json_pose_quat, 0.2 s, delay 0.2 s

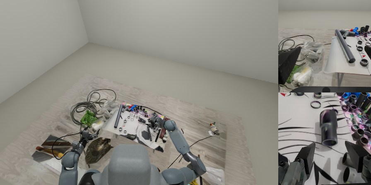R 579 -141 54, 45 63 -63, 87 -45 17, 53. L 419 336 230, 93 -25 -26, -26 -97 0, 101. Camera -88 -18 1243, 68 -3 -74, 0 -100 3
{"right": {"position": [0.579, -0.141, 0.054], "rotation": [0.153, -0.751, -0.500, -0.403], "gripper": 0.053}, "left": {"position": [0.419, 0.336, 0.230], "rotation": [0.081, 0.787, -0.105, 0.602], "gripper": 0.101}}

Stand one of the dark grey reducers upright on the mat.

{"right": {"position": [0.596, -0.115, 0.029], "rotation": [0.155, -0.753, -0.495, -0.405], "gripper": 0.052}}
